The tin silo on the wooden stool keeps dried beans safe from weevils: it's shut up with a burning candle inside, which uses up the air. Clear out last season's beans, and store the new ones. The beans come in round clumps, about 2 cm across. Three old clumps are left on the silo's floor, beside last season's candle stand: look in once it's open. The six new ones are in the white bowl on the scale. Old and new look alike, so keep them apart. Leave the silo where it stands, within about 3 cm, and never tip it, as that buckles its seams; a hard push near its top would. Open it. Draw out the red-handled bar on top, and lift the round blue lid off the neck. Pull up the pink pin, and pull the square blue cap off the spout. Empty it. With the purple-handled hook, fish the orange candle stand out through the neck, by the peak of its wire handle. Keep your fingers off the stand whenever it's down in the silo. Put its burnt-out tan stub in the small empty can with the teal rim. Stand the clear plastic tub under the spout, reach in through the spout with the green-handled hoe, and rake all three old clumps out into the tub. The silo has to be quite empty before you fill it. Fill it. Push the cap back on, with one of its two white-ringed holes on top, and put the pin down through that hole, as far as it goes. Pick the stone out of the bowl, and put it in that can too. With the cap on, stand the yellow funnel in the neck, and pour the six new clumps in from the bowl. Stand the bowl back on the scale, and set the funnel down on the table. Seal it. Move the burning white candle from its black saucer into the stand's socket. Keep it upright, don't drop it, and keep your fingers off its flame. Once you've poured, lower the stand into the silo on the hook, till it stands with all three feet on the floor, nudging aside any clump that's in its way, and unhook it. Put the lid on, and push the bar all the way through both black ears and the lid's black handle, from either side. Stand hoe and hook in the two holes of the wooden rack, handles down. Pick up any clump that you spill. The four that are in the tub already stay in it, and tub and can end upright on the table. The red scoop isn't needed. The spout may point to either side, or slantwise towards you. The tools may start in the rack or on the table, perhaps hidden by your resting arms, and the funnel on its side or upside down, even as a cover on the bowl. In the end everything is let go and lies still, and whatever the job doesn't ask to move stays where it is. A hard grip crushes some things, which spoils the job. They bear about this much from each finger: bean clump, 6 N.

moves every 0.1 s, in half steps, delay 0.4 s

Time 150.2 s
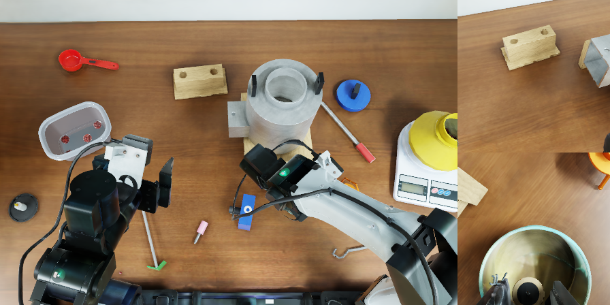C569 R542708307533591524562498422015 L465660313521550584597501475085

R500514498
R500514498
R500516498
R500516498
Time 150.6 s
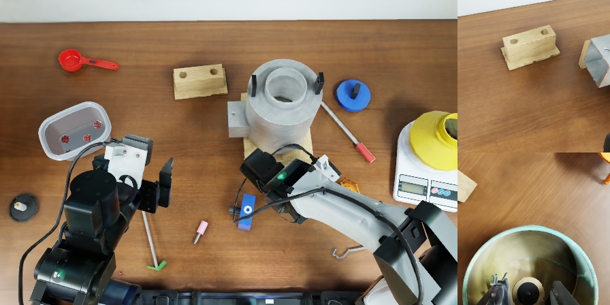C569 R542712307533591524562498422015 L465660313521550584597501475085

R500516498
R500512498
R500506498
hold
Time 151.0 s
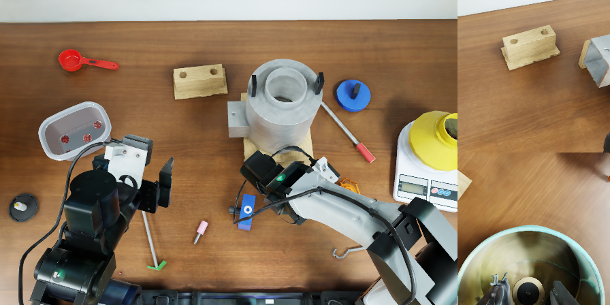C569 R542714307533591524562499422015 L465660313521550584597501475085

hold
hold
R498500500500500500514 L473504510484508512500
R498500500500500500512 L448508517467518527500
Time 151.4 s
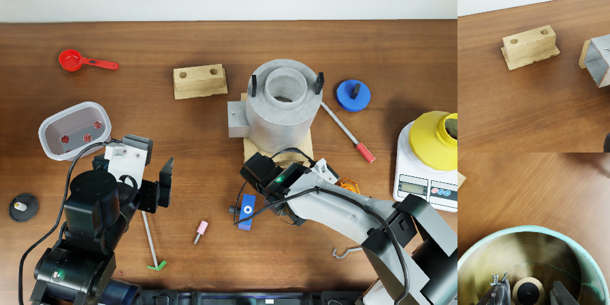C569 R542716307533591524562498422015 L465660313521550584597501475085

R498500500500500500509 L436498531459534538500
L441484537461552542500
L441484541465562541500
L438490545466568543500
R495470507511500505500 L430498548468570543460
R492442513519500509500 L420508552470572543460
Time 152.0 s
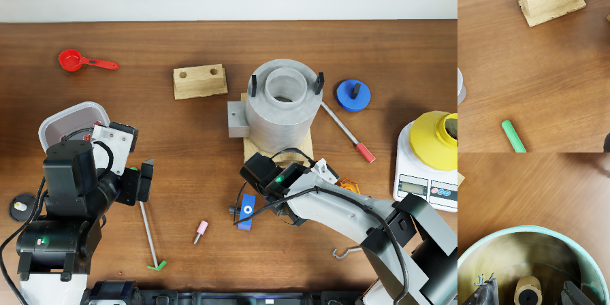C569 R542716307533591524562498422026 L452665315513576564595508471085

R489416520528500514500 L408532551468570543481
R489398526534500515500 L398552551468568543500
R491400523534500513500 L397576545471558540500
R491404523534502511500 L398590538475550538500
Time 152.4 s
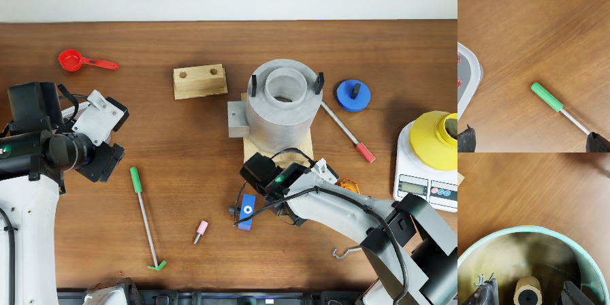C569 R542715307532591526562500422026 L441668321513593535580511441046

R493428519525502509500 L413586530484538531500
R492448517519502505500 L427580524489528526500
R494462515515502504500 L455552508492518515500
R492466513513502504500 L479536495491510507500
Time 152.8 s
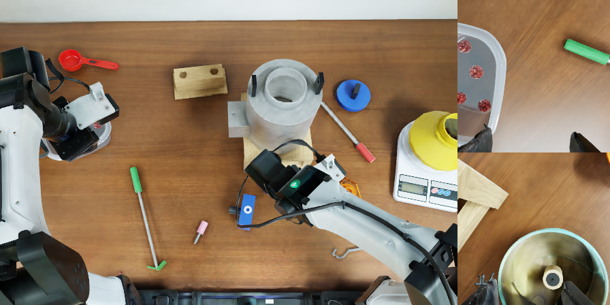C569 R540703310524589538562516423026 L426680328503599515558510419046

R494466513511502505500 L489520493494506503500
R493466511511500505500 L494514497
R492466513511500505500 L495514495
R492466513511500505500 L495512497
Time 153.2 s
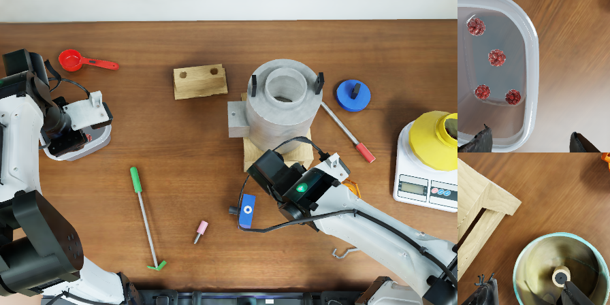C569 R541700310524588541562519424026 L417689331495599512548513413046

R493468511511502505500 L495514497
R493468511511502505500 L495512497
R493468511511500505500 L495512497
R493468511511500505500 L495512497
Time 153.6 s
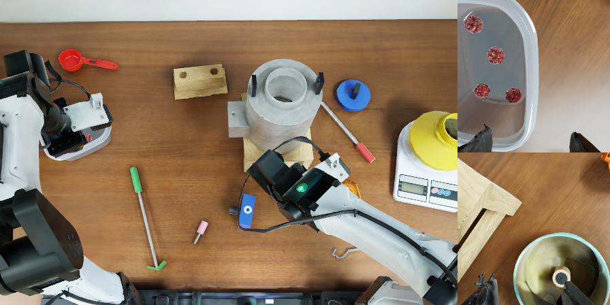C569 R541700310524588541562519424026 L417689331494599512547514413046

R493468511510500503500 L495512497
R493468511510502503500 L495512497
R493468511510502503500 L497512496
R491468511511500505500 L498510498
R492468513511500505500 L500508498
R493468511511500505500 L500504500
R493468511510500503500
R493468511510500503500
R493468511510500503500
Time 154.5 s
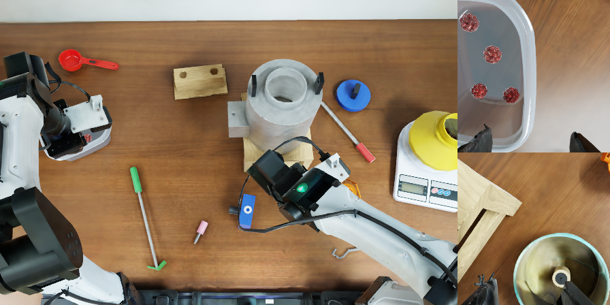C569 R541700310524588541562519424026 L417690331494599511547513413046

R493468511511500505500
R493468511511500505500
R493470511510500503500
R493470511510500503500
R493470511508500503500
R493470511508500503500
R493470511510500503500
R491470511511500505500
R493470511510500503500 L494518503500502500500
R493470511508500503500 L491536507500504500500
R493470511508500503500 L491552505498506498500
R493470511510500503500 L494558501496508499500
R491470511511500505500 L498538498498506498500
R493470511510500503500 L502532498
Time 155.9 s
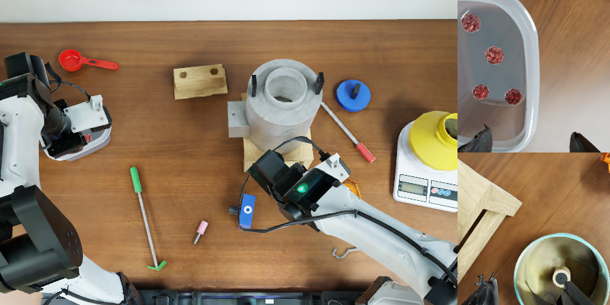C569 R541700310524588541562519424026 L416693332494599512546514412046

R493470511508500503500 L500528502
R493470511508500503500 L502532502
R493470511510500503500 L502526498
R491470511511500505500 L502520498
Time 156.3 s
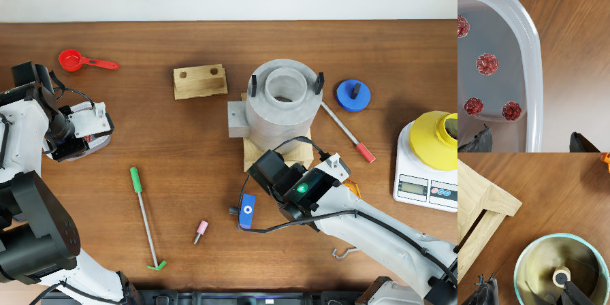C569 R541700310524588541562519424026 L414700332494599511544513411046

R493470511510500503500 L502518500
R493470511508500503500 L502520502
R493470511508500503500 L504520499
R493470511510500503500 L504520499
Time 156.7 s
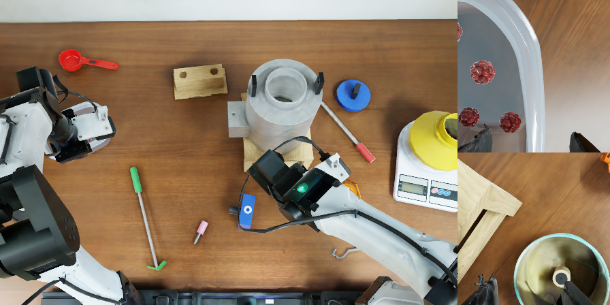C569 R541700310524588541562519424026 L414705333494599511544513411046

R491470511511500505500 L504518499
R493470511510500503500 L504514499
R493470511508500503500 L504508497
R493470511508500503500 L504504499
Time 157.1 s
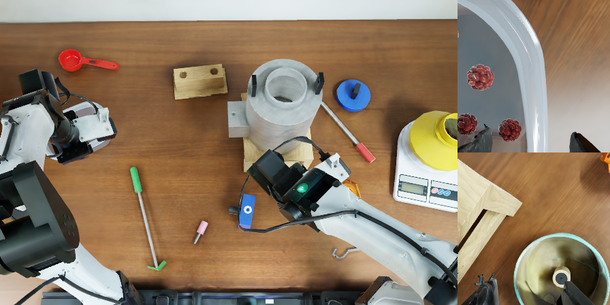C569 R541700310524588541562519424026 L414707333494599511544513411046

R493470511510500503500
R491470511511500505500
R493470511510500503500
R493470511508500503500
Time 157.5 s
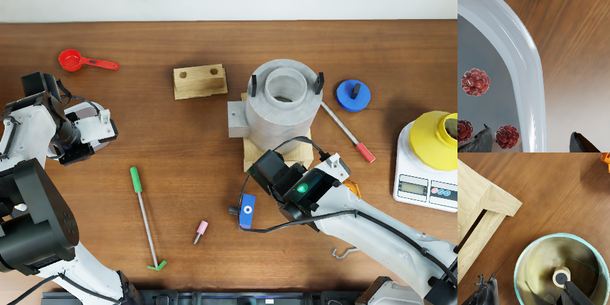C569 R541700310524588541562519424026 L414709333494599511544512411046

R493470511508500503500
R493470511510500503500
R491470511511500505500
R493470511510500503500
R493470511508500503500
R493470511508500503500
R493470511511500505500
R491470511511500505500
R493470511508500503500
R493470511508500503500
R493470511510500503500
R491470511511500505500
R493470511510500503500
R493470511508500503500
R493470511508500503500
R493470511510500503500
R491470511511500505500
R493470511510500503500
R493470511508500503500
R493470511508500503500 L500500500500500500460
R493470511510500503500 L500500500500500500460
R491470511511500505500 L500500500500500500478
R493470511510500503500 L500500500500500500488
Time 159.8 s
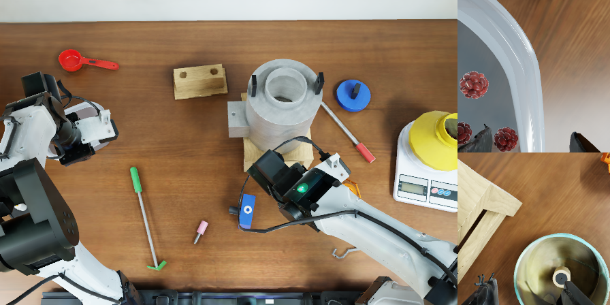C569 R541700310524588541562519424026 L414709333495599511544512411046

R493470511508500503500 L500500500500500500488
R493470511508500503500 L500500500500500500488
R493470511511500505500
R491470511511500505500
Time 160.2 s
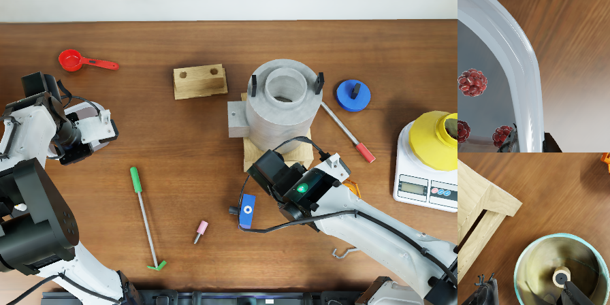C569 R541700310524588541562519424026 L414709333495599511544512411013

R493470511508500503500 L500482500
R493470511508500503500 L500464500
R493470511510500503500 L500442502500504500490
R491470511511500505500 L499424508504506501490
R493470511510500503500 L514402516511518505490
R493470511508500503500 L531384518517530506490
R493470511508500503500 L553390517519536505490
R493470511511500505500 L573404518521540505490
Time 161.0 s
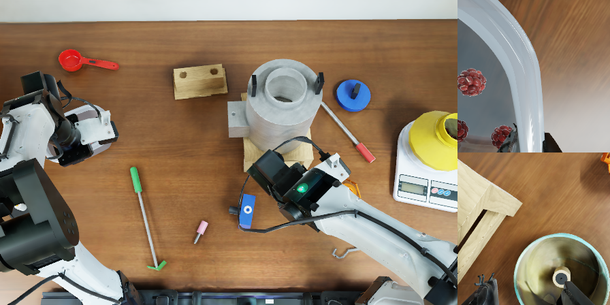C569 R541700310524588541562519424026 L416707330498600504543505410013

R491470511511500505500 L567430515517532504490
R493470511508500503500 L570448506514528502490
R493470511508500503500 L575462500512526502490
R493470511510500503500 L572470492508522501490
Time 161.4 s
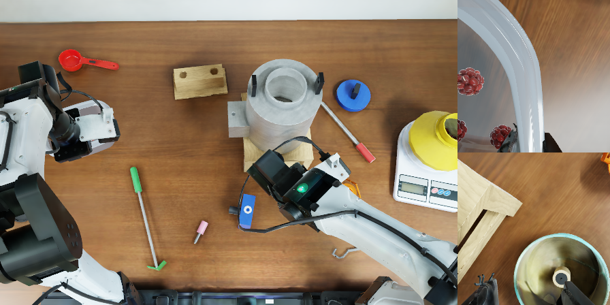C569 R541700310524588541562519424026 L422696330498600507529508405013

R491470511511500505500 L576480491508520501490
R493470511508500503500 L578486493508518501490
R493470511508500503500 L570488494508514501490
R493470511510500503500 L568490498510510501490
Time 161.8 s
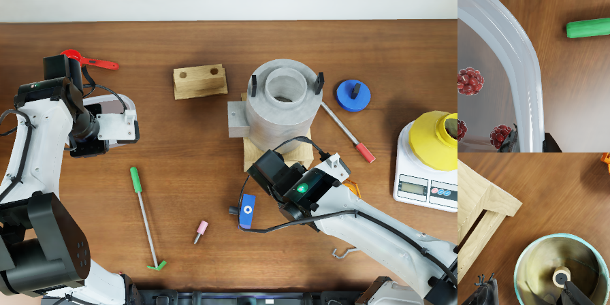C569 R541700310524588541562519424026 L434693330499599510514510402013

R491470511511500505500 L571496500510508501490
R493470511511500505500 L564494499510508501490
R493470511508500503500 L565500501508506501490
R493470511508500503500 L567506503508504501490
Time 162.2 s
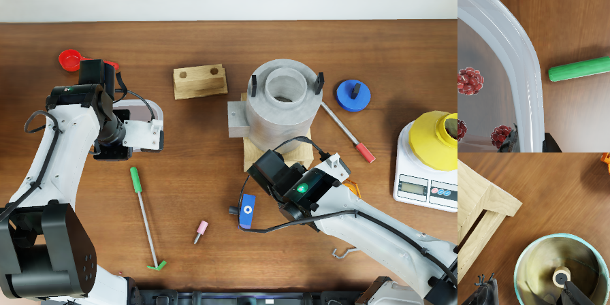C569 R541700310524588541562519424026 L444695329500600510503510401013

R493470511508500503500 L559506504508502503490
R491470511511500505500 L555516504506500503490
R491470511511500505500 L547522505505498503490
R493470511508500503500 L543526506
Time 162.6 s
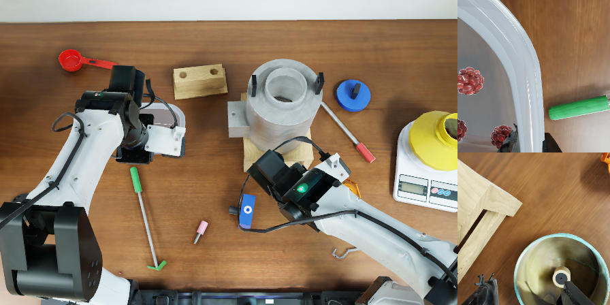C569 R541700310524588541562519424026 L457698329502599512495512401013

R493470511508500503500 L535522503
R493470511510500503500 L527516506503496504490
R491470511511500505500 L521514507503496504490
R493470511510500503500 L517512506503496504490
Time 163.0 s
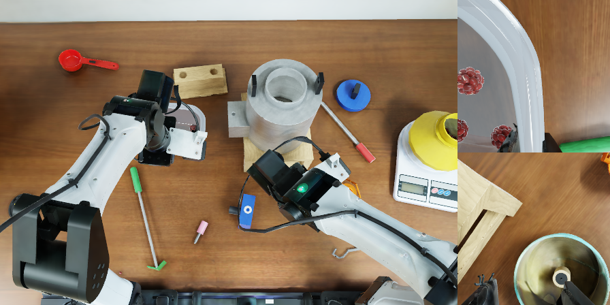C569 R541700310524588541562519424026 L466701329503599514492514401013

R493470511508500503500 L515510504503496504490
R493470511508500503500 L515506504503496504490
R493470511511500505500 L515506506505496503490
R491470511511500505500 L513506506505496503490
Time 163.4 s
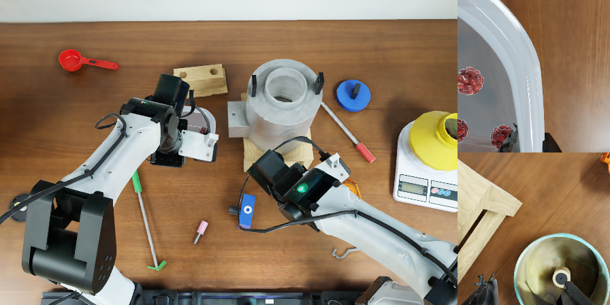C569 R541700310524588541562519424026 L471706330503599513491513401013

R493470511508500503500 L513506506503496504490
R493470511508500503500 L506502503
R493470511508500503500 L505498505
R491470511511500505500 L503492508504496501490
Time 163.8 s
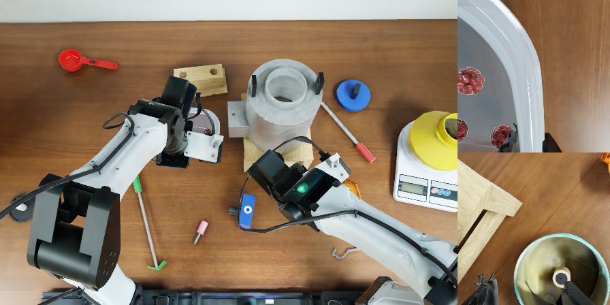C569 R541700310524588541562519424026 L473708331503599514491514401013

R491470511511500505500 L503492508506496501490
R493470511508500503500 L503492508506496503490
R493470511508500503500 L503492506505496503490
R493470511508500503500 L503492504
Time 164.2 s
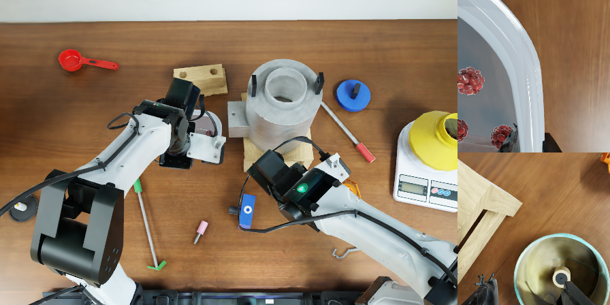C569 R541700310524588541562519424026 L474709330502599512492513401013

R491470511511500505500 L503492504
R491470511511500505500 L503490504
R493470511508500503500 L503492504
R493470511508500503500 L501492504
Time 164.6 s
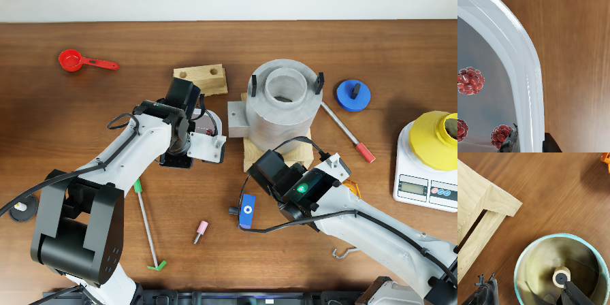C569 R541700310524588541562519424026 L474709331502599513492514401013

R493470511511500505500 L501492504
R491470511511500505500 L501492504
R493470511508500503500 L501492504
R493470511508500503500 L501492504
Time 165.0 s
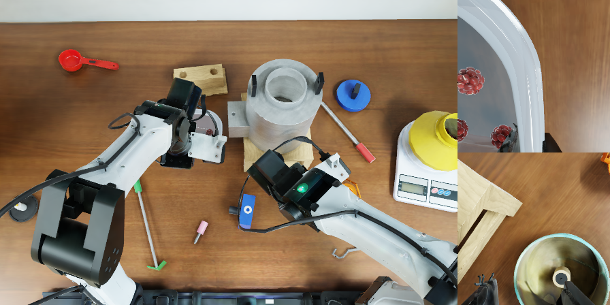C569 R541700310524588541562519424026 L474709330502599514492514401013

R493470511508500503500 L501492504
R491470511511500505500 L501492504
R491470511511500505500 L501492504
R493470511508500503500 L501492504
R493470511508500503500 L503492504
R493470511510500503500 L503492504
R491470511511500505500 L503492504
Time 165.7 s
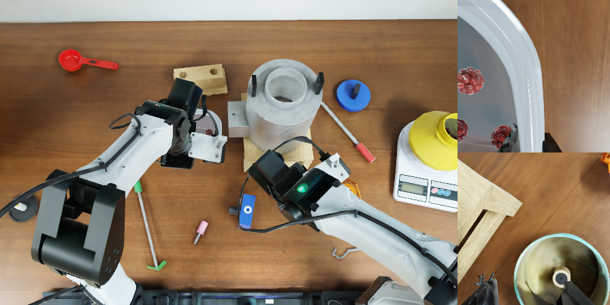C569 R541700310524588541562519424026 L474709331501599514493514401013

R493470511508500503500 L501492504
R493470511508500503500 L501492504
R491470511511500505500 L501492504
R491470511511500505500 L501492504
R493470511508500503500 L501492504
R493470511508500503500 L501492506
R493470511508500503500 L501492504
R491470511511500505500 L503492504
R491470511511500505500 L503492506
R493470511508500503500 L501492506
R493470511508500503500 L501492506
R493470511510500503500 L503492506
R491470511511500505500 L503492506
R493470511508500503500 L503492506
R493470511508500503500 L503490508
R493470511511500505500 L503488510504500497490
R491470511511500505500 L503488510
R493470511508500503500 L503490510
R493470511508500503500 L503490508
R493470511508500503500 L503490508
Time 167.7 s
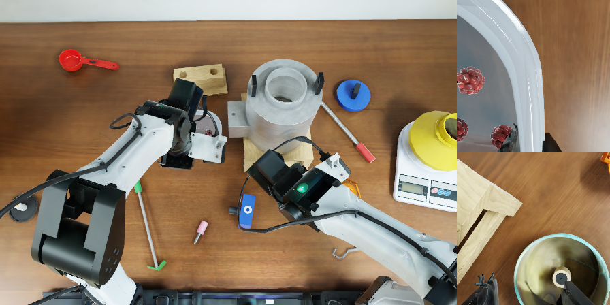C569 R541700310524588541562519424026 L474709330500599514493514401013

R491470511511500505500 L503490508
R491470511511500505500 L503490510
R493470511508500503500 L503490510
R493470511508500503500 L503490508
R493470511511500505500 L503490508
R491470511511500505500 L503490508
R493470511508500503500 L503492506
R493470511508500503500 L503492506
R493470511508500503500 L503492506
R491470511511500505500 L503492506
R491470511511500505500 L503492506
R493470511508500503500 L503492506
R493470511508500503500 L503492506
R493470511511500505500 L503494504
R491470511511500505500 L500494502
R493470511508500503500 L500496502
R493470511508500503500
R493470511508500503500
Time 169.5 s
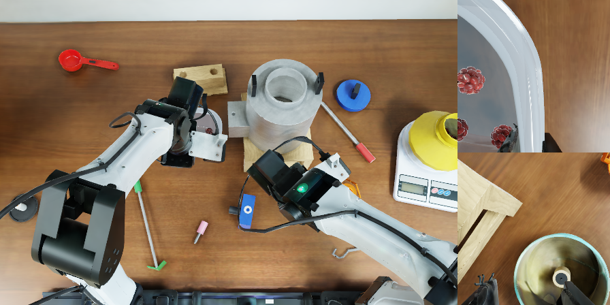C569 R541700310524588541562519424026 L474708331501599515493515401013

R491470511511500505500
R491470511511500505500
R493470511508500503500
R493470511508500503500
R493470511511500505500
R491470511511500505500
R493470511508500503500
R493470511508500503500
R493470511508500503500
R491470511511500505500
R491470511511500505500
R493470511508500503500
